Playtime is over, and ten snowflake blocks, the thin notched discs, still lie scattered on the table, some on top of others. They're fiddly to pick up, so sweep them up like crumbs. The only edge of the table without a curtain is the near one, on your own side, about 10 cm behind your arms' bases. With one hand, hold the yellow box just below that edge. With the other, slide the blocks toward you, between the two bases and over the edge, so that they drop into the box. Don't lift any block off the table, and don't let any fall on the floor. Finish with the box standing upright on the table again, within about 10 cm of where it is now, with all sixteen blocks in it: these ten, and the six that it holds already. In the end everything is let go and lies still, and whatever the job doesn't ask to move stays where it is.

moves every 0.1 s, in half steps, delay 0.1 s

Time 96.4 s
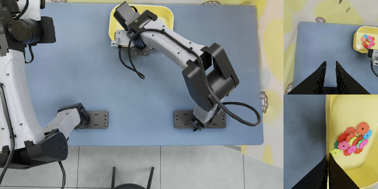C584 R499699322499598517508483598003 L430650318501588547600498501023

R479516509500498510498 L500498503
R479516509500498510498
R481516508500498510498
R481516508500498510498
R481516508500498510498
R481516508500498510498
R481514508500498510498
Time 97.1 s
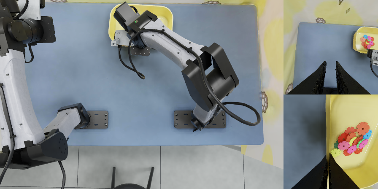C584 R499700323498598518508482598003 L430650319501588547600498501023

R482514506499498508498
R487510506501498507498
R487510506501498507498
R487510506501498507498
R487510506501498507498
R487510506501498507498
R487510506501498507536
R487510506501498507536
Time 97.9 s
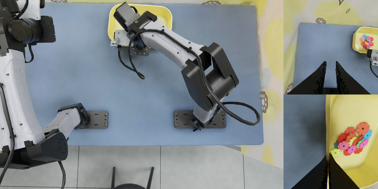C584 R498700323497598518508482598009 L430650319501588547600498501023

R487508506499498506523
R491502505
R492498503
R495494504
